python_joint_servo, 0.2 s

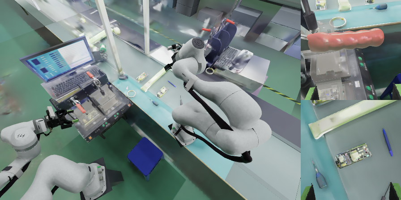R joints -3 -64 -8 -161 -4 125 -6, 346 -442 378, 48 1 -88, 0 -100 -2, 87. L joints -48 -62 78 -162 -6 134 98, 366 320 240, 17 -89 -43, -98 -20 1, 88. Camera -204 11 1035, 47 -24 -85, -45 -89 0
right.servo_j([-0.055, -1.112, -0.147, -2.811, -0.066, 2.190, -0.104])
right.gripper.move(0.087)
left.servo_j([-0.833, -1.081, 1.367, -2.825, -0.097, 2.339, 1.713])
left.gripper.move(0.088)

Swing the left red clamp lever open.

left.servo_j([-0.828, -1.091, 1.367, -2.828, -0.099, 2.338, 1.713])
